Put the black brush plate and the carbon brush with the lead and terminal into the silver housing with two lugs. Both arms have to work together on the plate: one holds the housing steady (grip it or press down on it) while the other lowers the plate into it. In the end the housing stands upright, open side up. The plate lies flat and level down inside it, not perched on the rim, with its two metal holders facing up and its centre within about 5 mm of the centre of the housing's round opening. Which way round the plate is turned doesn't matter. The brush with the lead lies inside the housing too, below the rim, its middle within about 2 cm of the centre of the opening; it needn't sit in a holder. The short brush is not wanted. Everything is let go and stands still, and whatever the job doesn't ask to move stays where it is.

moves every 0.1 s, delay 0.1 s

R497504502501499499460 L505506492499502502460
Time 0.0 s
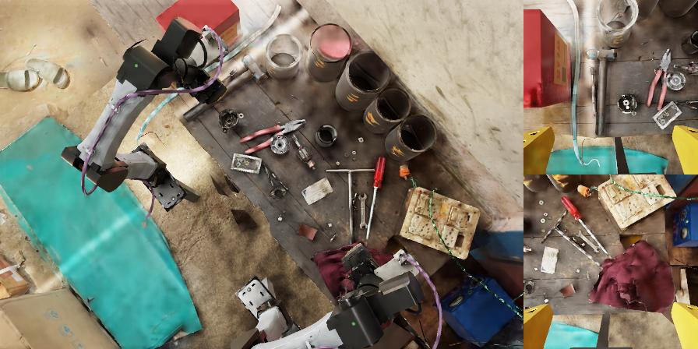C582 R564750238536588532566501425093 L466752352536589529564499423093

R494507504502497498460 L510513484499504503460
R488514508505495496460 L521527466497507507460
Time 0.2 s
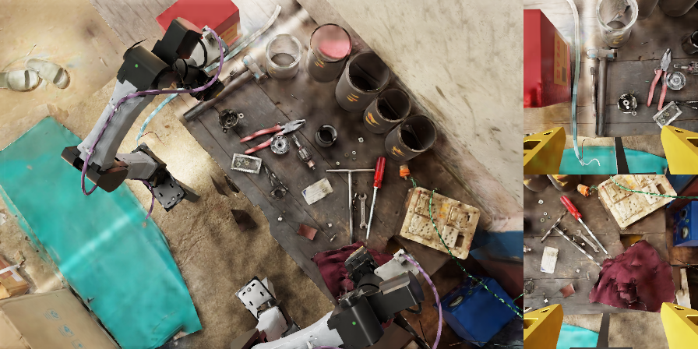C582 R564751238535588532566501425065 L467753351536589528563499423064

R482513512508492493476 L528536454497509509466
R478513517511489491485 L532538447498509510476
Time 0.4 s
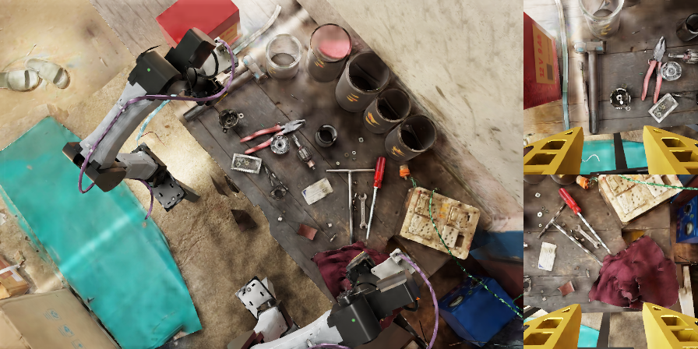C582 R562756238534589532567501426040 L472759344533592522557499418036

R479511520512488490500 L532537448499507509493
R481512523513487489500 L532538451499506509500
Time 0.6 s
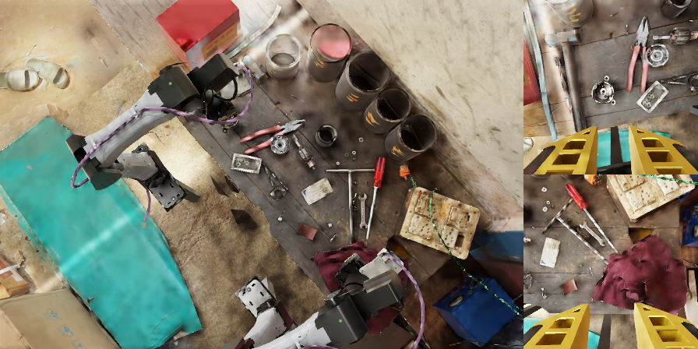C582 R558760239534587536570502429031 L478766333528595516548500413021

R482513524513487489500 L534541452498505510500
R482513524514487489500 L536546453497505512500
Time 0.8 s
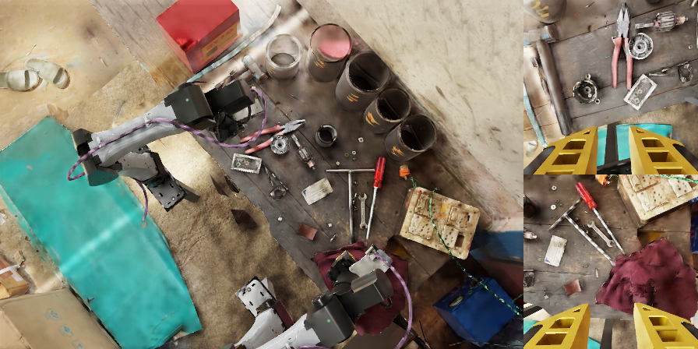C582 R554765241535584541574502433031 L483771324525596513541501409021

R482511524514487489500 L537547451497505512500
R482510524514488489500 L537547450497506511500
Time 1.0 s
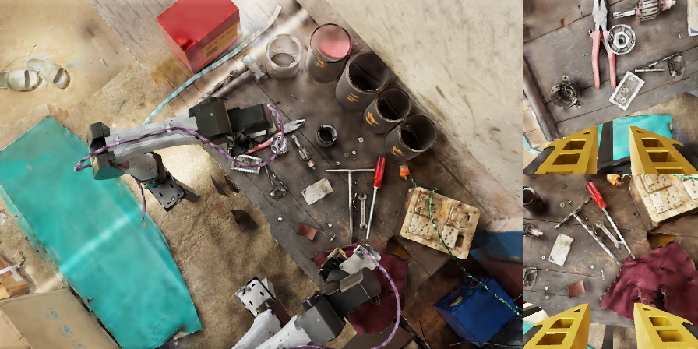C582 R551769243535581547578503437031 L489779315518598509535502406021

R482510524514488490500 L536546449497507511500
R482510524514488490500 L536545448497508511500
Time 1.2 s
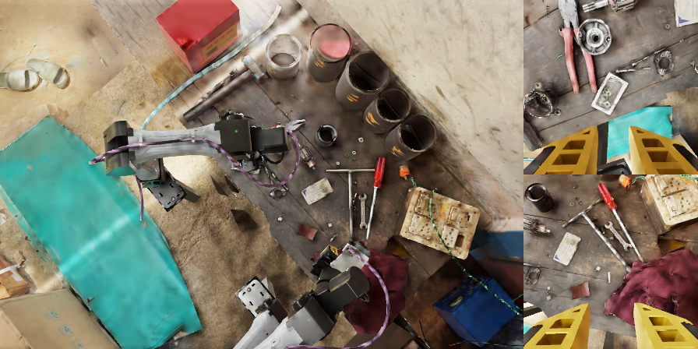C582 R547774246535578552582502442031 L495787306511599506529502404021

R483510523515489491500 L539542447496508510500
R482510523515489491500 L534541457496506506500
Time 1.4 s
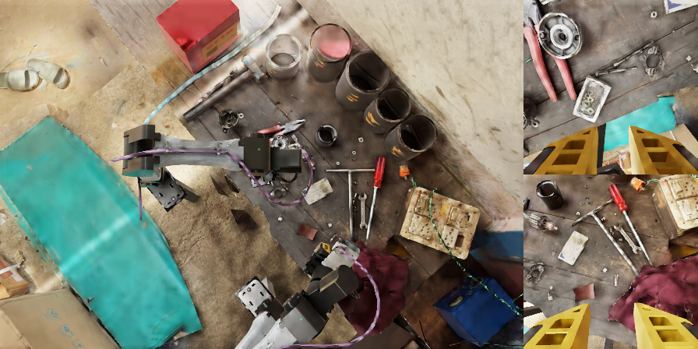C582 R544778248534575557585501447031 L500796298503600504522504403021

R482509523515489491500 L526543467496504504500
R483506523515490492500 L513541482497501502500
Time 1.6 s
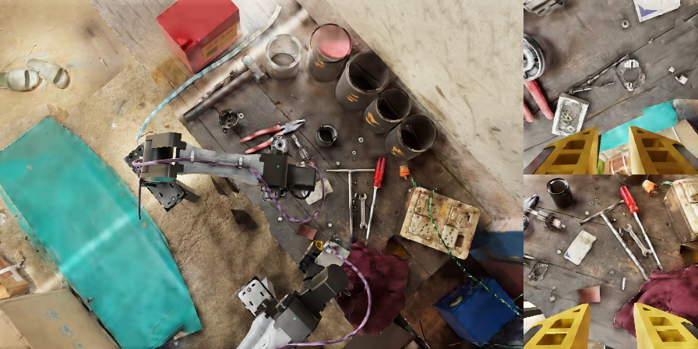C582 R540783250533571562588501452031 L506804290500600503517503402021

R485504521514491492500 L507540491
R491498518513494493500 L501532496
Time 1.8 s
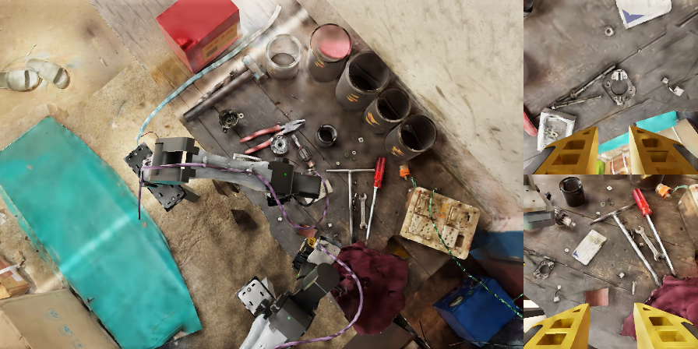C582 R537787252531568567591500458031 L509809288500600502516502401021

R495494514511496494500 L498526497498498502500
R500489511509499496500 L499516498498498502500
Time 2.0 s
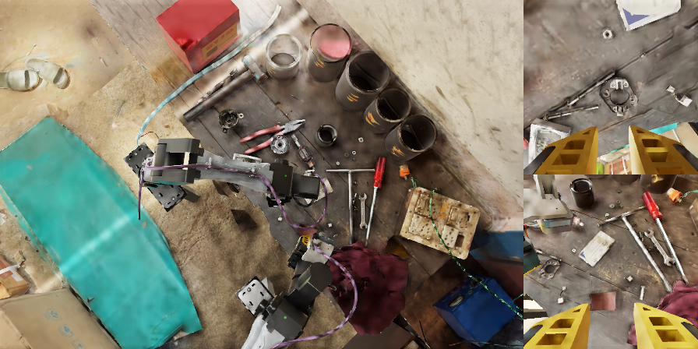C582 R534789254529565570592500461031 L509814288500600502516502401021

R501488508507500497500 L497511498499498502500
R501488507506500497500 L495508498499499503500
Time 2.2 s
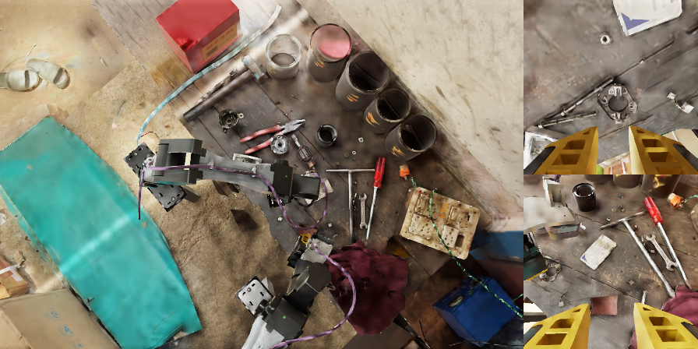C582 R534789255530563572593500462031 L510815287502600502516501401021

R500490505505500498500 L493508498499499504500
R500491505505500498500 L492507499499499505500
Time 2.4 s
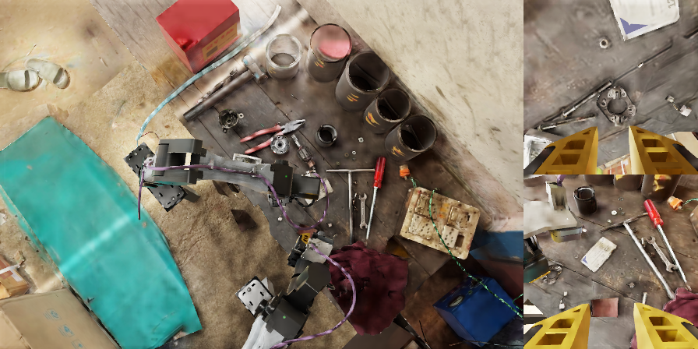C582 R534788255530562573593500462031 L511815287503600502516501401021

R500491504504500498500 L491507499499499505500
R500493503504500498500 L492507499499499505500
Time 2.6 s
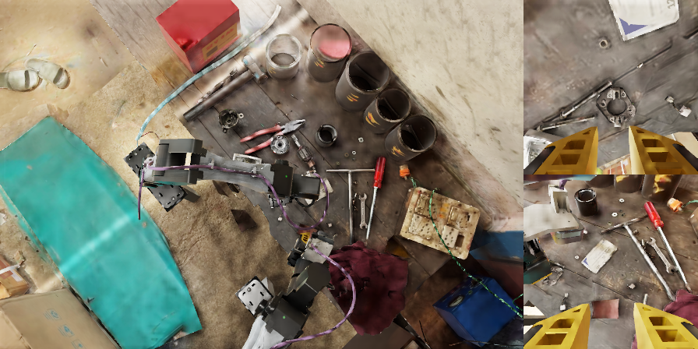C582 R534787256530561574593500462031 L511816287502600501516501401021

R501495502 L492505499500499504500
R501498501 L494503500500499503500
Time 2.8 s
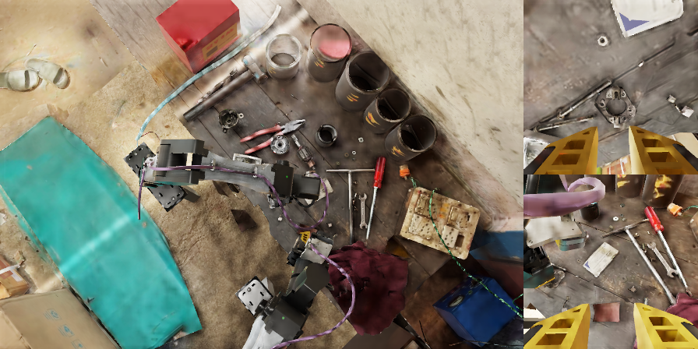C582 R534786256530559575593500463031 L510817287501600501517501401021

L495501500
L496500501
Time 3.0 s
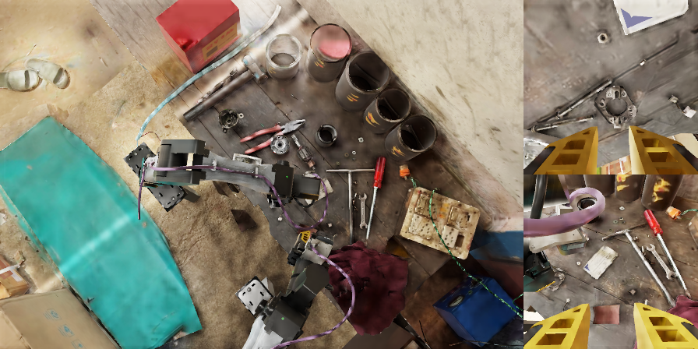C582 R534786257530558576593500462031 L510817287500600501517501402021

L496500500
L497500500
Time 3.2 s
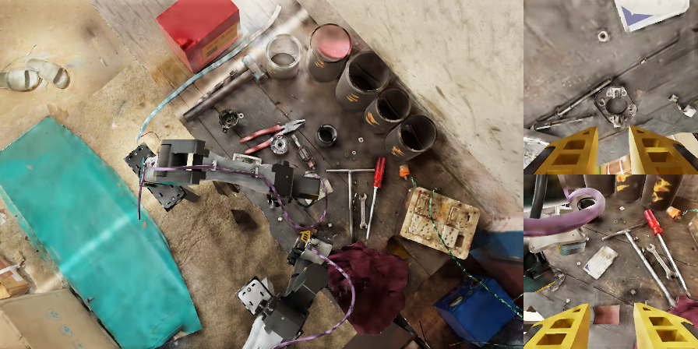C582 R534786257530558576593500462031 L509817287500600501518501402021

L498500500
hold
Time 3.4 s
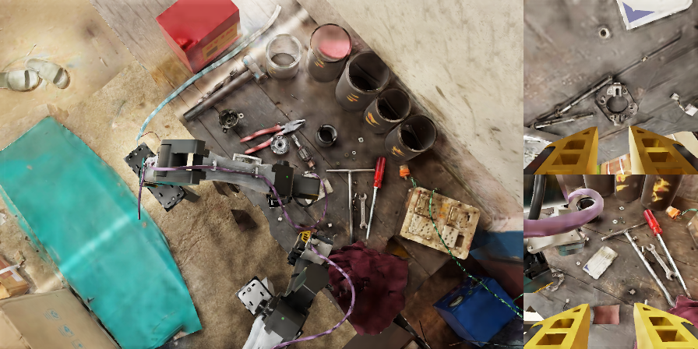C582 R534786257531558575593500462031 L509817287499600501518501402021

hold
hold
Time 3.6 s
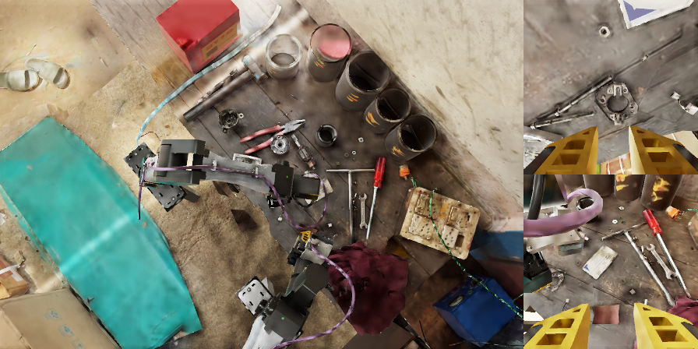C582 R534786257531558575593500462031 L509817287499600501518501402021

hold
L499504498
L498508496500499500500
L499507497
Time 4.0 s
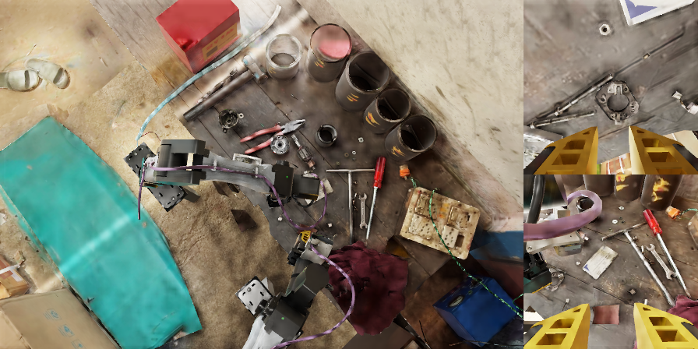C582 R534786257531558575593500462031 L508818287498600501518501402021

L503507496
L506507495500499497500
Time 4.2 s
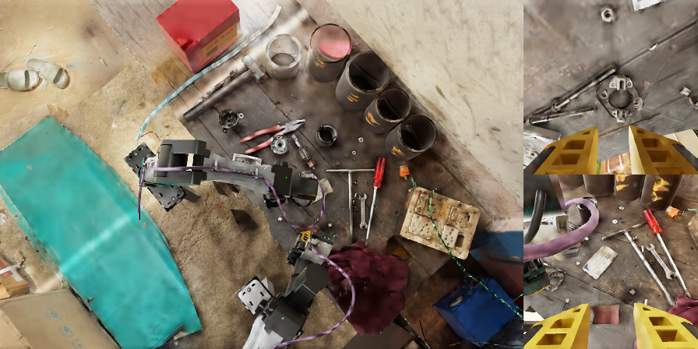C582 R534786257531558575593500462031 L506819287496600501519502402021

L506508495500499496500
L507508495500499496500
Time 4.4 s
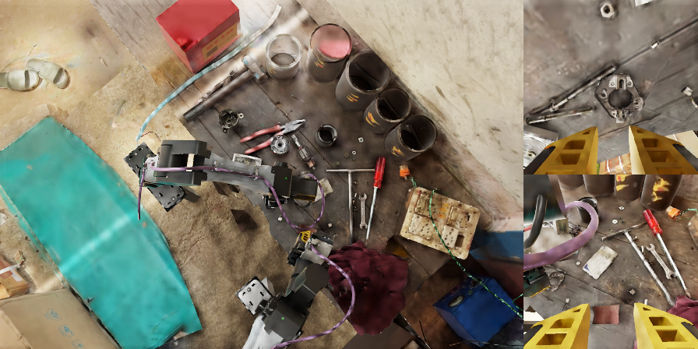C582 R534786257531558575593500462031 L506820287495600501519502402021

L509508497500500496500
L511507498499500495500
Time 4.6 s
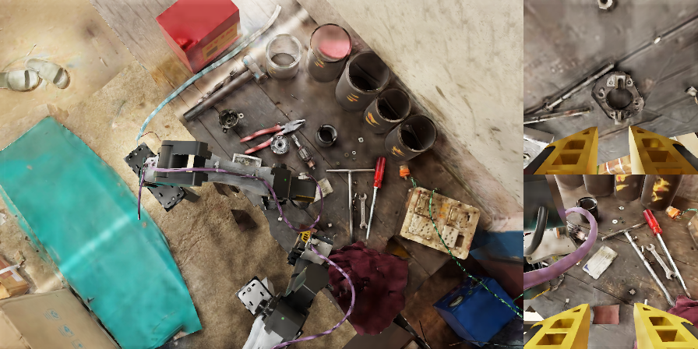C582 R534786257531558575593500462031 L505821286495600501520502402021

L511508498499500496500
L510506498500500496500
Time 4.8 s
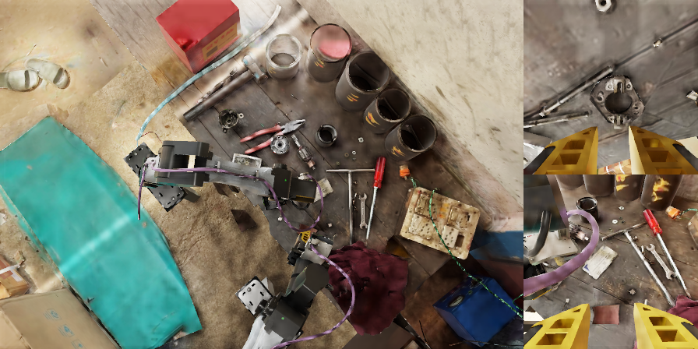C582 R534786257531558575593500462031 L505822286495600501520502402021

L510504498500500496500
L510501498500500496500
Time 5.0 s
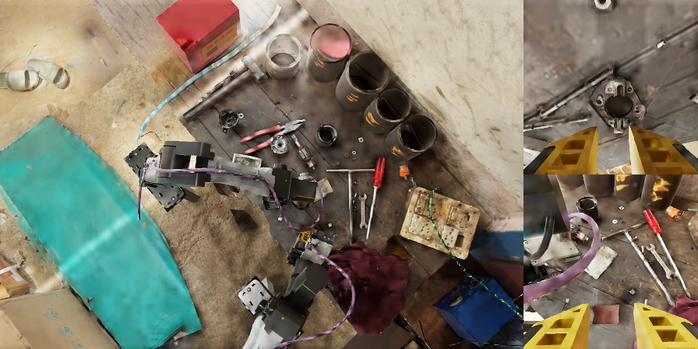C582 R534786257531558575593500462031 L505823286495600501520502402021

L509501498500500496500
L509500498500500496500
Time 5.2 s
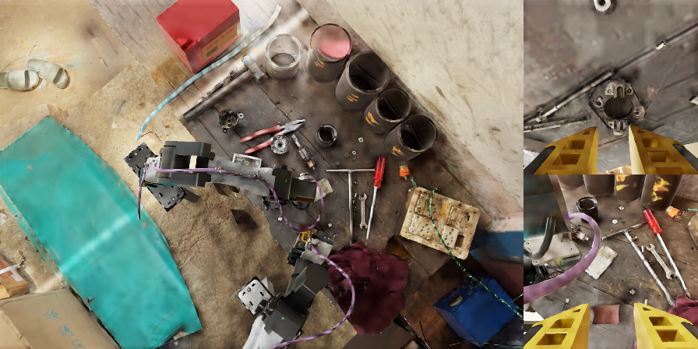C582 R534786257531558575593500462031 L505824286495600501520502402021

L509500498500500496500
L508501498500501496500
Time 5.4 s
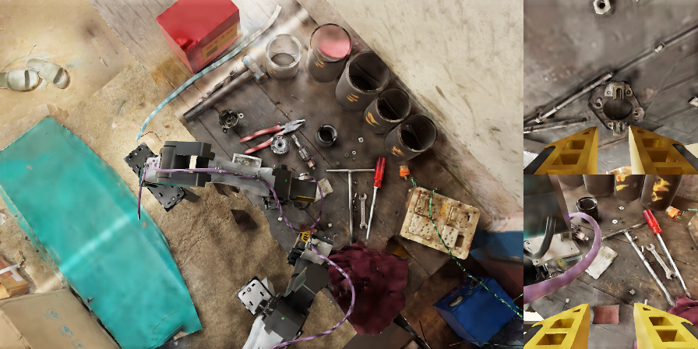C582 R534786257531558575593500462031 L506824286496600501520502402021

L506500499
L503500500
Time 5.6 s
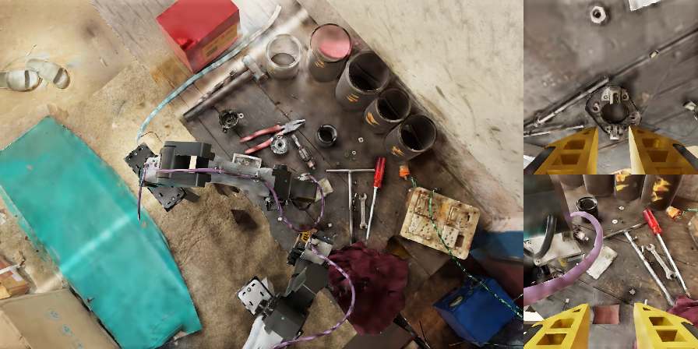C582 R534786257531558575593500462031 L507824286498600501520501402021

hold
hold
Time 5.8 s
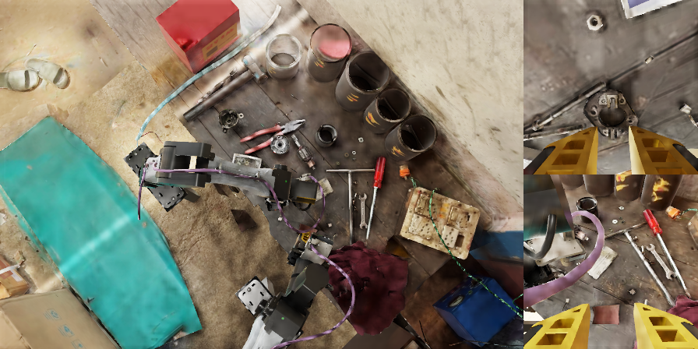C582 R534786257531558575593500462031 L508824285499600501520501402021

hold
hold
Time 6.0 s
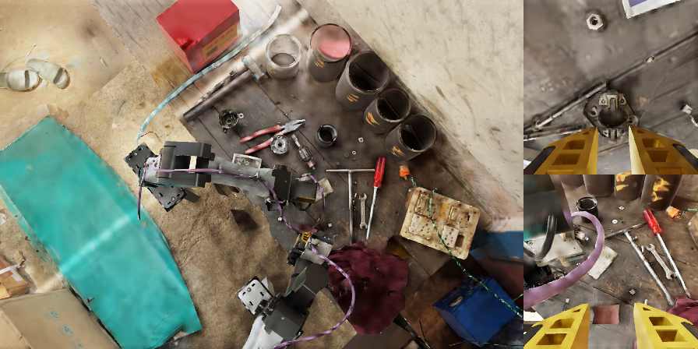C582 R534786257531558575593500462031 L508824285499600501520501402021

hold
L500499500500500500480
L500499500500500500480
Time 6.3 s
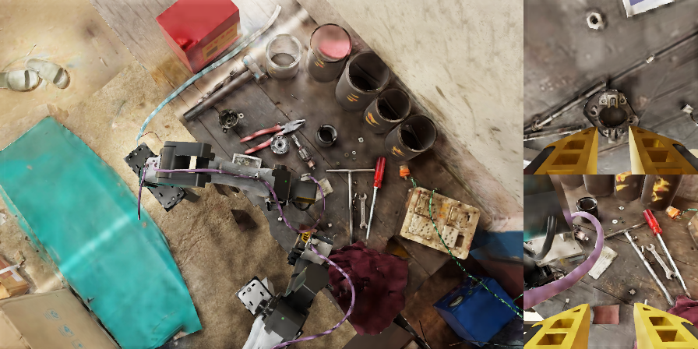C582 R534786257531558575593500462031 L507824285499600501520501402014

L500499500500500500493
L500499500500500500495
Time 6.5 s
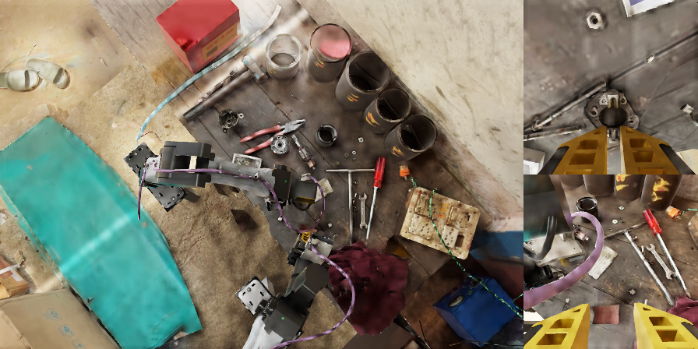C582 R534786257531558575593500462031 L507824285499600501520501402006

L500499500500500500495
L500499500500500500495
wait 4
L500494500
L500488500
L500476501
L500464500
R492502507 L499453506500503499495
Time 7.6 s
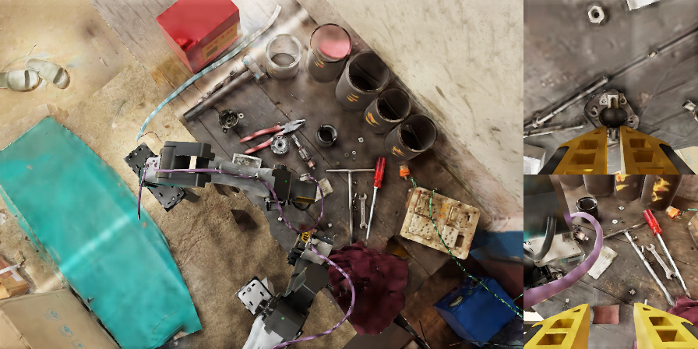C582 R534786257531558575593500462031 L507823285497600501520502402006

R484504515501499500500 L496446513499506498495
R468508531504498499500 L485454528499514498495
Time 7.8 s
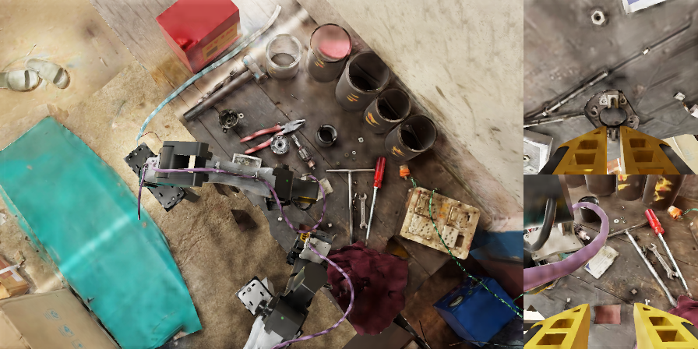C582 R532787258529559576594500465031 L507818286497600501519502402006

R462508543508501498500 L476465541499520498495
R458509552510504497500 L469478550500525499495
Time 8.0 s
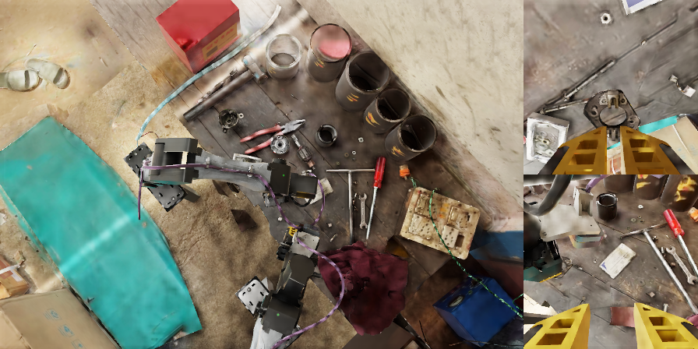C582 R523789262523559578596499472031 L506812289499600501513501401006

R463506556512509497500 L463488551500529501495
R466500560516511497500 L464492549500531502495
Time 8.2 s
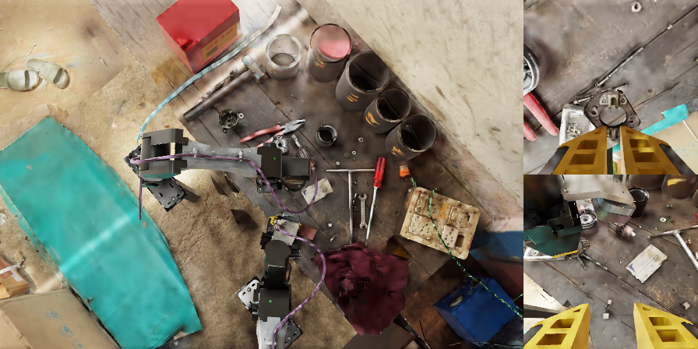C582 R513795270518560578598498479031 L501810298500600501504501400006

R465494563520511499500 L467491548500533500495
R460490565521509500500 L468490548500533499495
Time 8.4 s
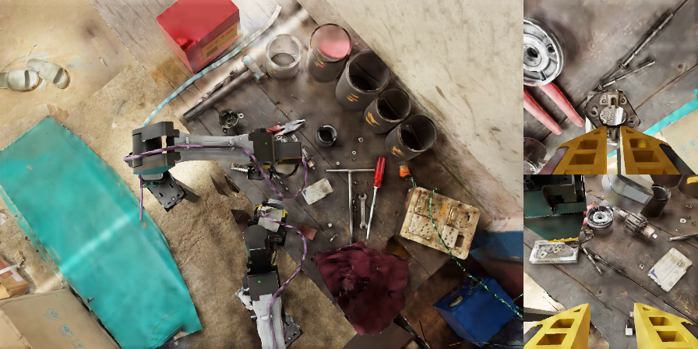C582 R505801277520560577598494479031 L495810306498600501491500400006

R456482569524508501500 L468490547500534499495
R451478574525506502500 L468490547500535499495
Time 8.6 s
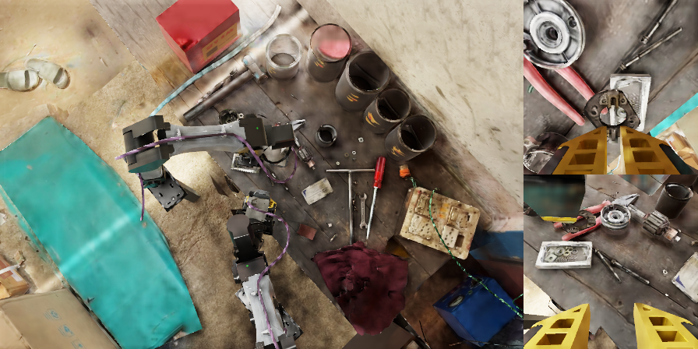C582 R497805284522558579597492479031 L490809314498600500478500402006

R449480573524505503500 L468492547500535499495
R448485570521504503500 L466492547500535500495
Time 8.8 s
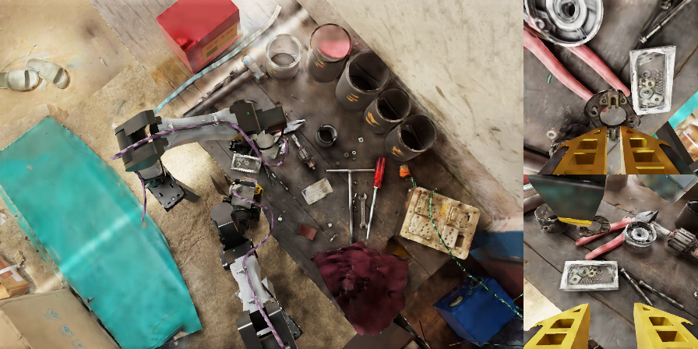C582 R488806295522551583597492479031 L486808323499600500465500406006

R448490568519503502500 L466492546500535500495
R460498563516503502500 L467493545500536500495
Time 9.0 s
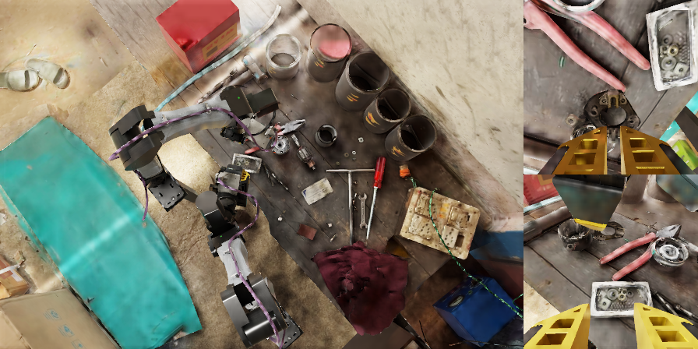C582 R479807305521545587598494479031 L481808331499600500453500412006

R474507557513503501500 L466494543500536500495
R492512545509503501500 L475500528500528500495
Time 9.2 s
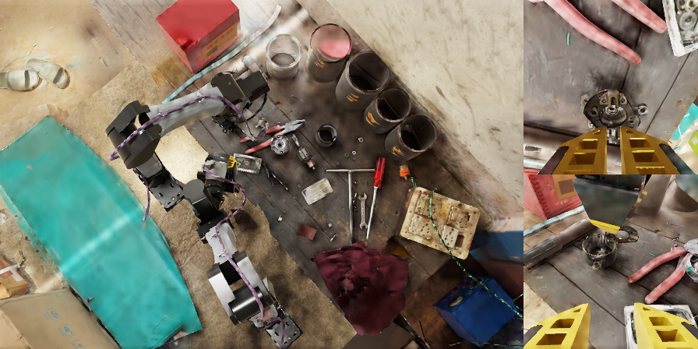C582 R471808314520540589598497480031 L476808339499600500441500420006

R503513536507503500500 L485505513500519500495
R507507527505503500500 L494506502500512500495
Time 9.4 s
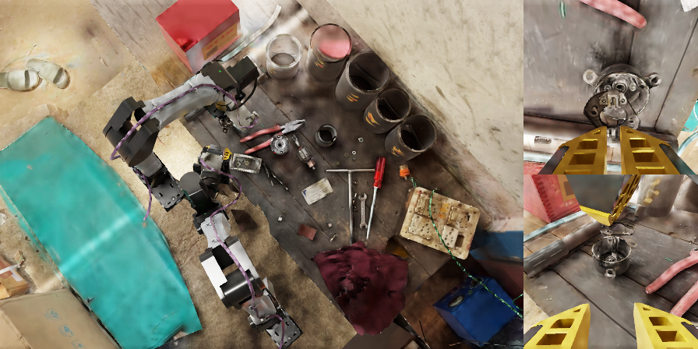C582 R468812319520538590598498480031 L472808344499600500432500427006

R509503523505502500500 L498506500500507500495
R507499518504502500500 L500502501501504499495
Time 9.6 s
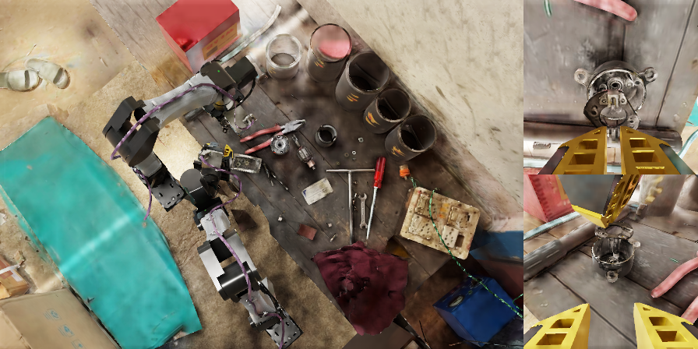C582 R468814322521537591598498479031 L471809344499600500428499431006

R504499514503501500500 L500501501501503499495
R503499512
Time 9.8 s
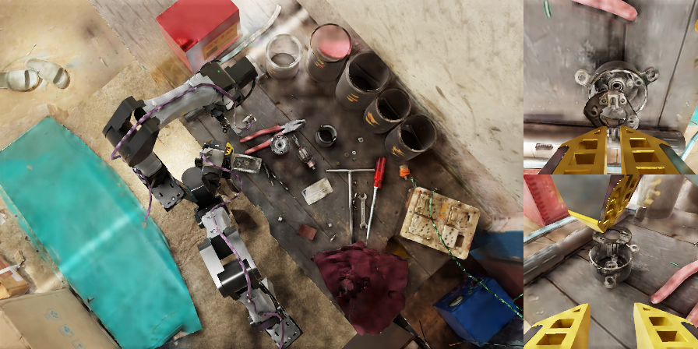C582 R469814323521536591598498478031 L471810345499600500427499432006

R503500511
R504501510
